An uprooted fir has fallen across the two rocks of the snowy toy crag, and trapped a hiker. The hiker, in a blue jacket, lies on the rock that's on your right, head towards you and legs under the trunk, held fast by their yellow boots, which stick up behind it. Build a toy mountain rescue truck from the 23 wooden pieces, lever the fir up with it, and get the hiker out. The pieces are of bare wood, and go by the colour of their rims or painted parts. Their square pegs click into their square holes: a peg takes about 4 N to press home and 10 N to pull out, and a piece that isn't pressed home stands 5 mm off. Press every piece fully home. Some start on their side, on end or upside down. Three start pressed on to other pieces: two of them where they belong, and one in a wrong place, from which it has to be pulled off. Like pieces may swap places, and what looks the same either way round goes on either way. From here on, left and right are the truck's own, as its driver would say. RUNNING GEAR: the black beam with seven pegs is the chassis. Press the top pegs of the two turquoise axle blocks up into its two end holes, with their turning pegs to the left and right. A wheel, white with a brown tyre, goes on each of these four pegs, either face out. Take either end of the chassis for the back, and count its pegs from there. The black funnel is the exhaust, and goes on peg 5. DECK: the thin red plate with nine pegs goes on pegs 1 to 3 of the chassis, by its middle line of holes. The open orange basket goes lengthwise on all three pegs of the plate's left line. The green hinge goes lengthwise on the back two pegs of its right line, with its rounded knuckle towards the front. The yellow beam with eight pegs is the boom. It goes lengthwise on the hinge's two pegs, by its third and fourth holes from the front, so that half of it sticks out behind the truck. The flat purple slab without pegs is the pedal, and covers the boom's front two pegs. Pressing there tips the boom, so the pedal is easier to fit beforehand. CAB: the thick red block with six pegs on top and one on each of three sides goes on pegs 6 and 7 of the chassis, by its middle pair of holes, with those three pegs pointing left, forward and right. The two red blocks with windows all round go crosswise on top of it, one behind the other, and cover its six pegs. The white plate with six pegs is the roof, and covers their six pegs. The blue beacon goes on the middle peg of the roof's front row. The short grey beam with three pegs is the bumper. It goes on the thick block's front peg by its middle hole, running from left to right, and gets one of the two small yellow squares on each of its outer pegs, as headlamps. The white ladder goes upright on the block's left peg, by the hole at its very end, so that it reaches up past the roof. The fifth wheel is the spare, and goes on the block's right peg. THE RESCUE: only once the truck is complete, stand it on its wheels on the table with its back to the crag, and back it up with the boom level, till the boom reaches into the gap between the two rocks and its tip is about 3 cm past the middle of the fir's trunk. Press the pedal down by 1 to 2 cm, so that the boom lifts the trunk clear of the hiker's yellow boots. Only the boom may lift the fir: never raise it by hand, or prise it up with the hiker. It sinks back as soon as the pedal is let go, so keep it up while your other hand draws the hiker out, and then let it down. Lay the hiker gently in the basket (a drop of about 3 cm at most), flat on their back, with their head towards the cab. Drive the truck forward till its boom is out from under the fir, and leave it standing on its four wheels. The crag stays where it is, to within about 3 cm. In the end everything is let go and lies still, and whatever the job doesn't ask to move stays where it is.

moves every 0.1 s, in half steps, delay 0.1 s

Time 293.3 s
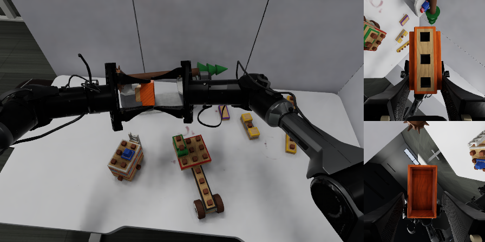C555 R482603339403520517504576435065 L479598334588528538497424565052

R485504512
R485504512
R485504510
R487504510
R491504509
